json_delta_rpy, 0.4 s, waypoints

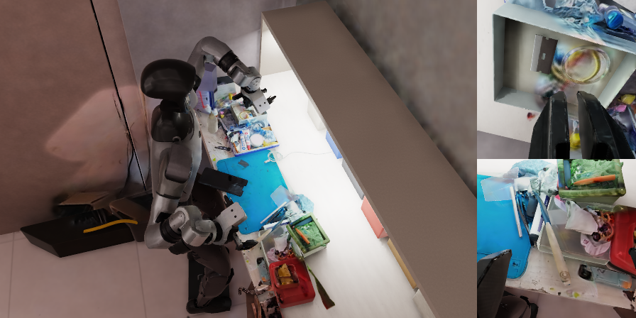R 172 -273 153, 74 32 -59, 39 -92 0, 81. L 226 256 94, -3 21 -98, -88 -47 -7, 7. Camera 101 -850 1196, 5 62 -78, 100 -8 0

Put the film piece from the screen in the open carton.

{"right": {"position": {"x": 0.0, "y": -0.1, "z": 0.1}, "rotation": {"roll": -0.1, "pitch": 0.0, "yaw": 0.0}}, "left": {"position": {"x": 8.2, "y": 19.0, "z": -16.4}, "rotation": {"roll": 2.5, "pitch": -0.1, "yaw": 2.3}, "grip": 0.00}}
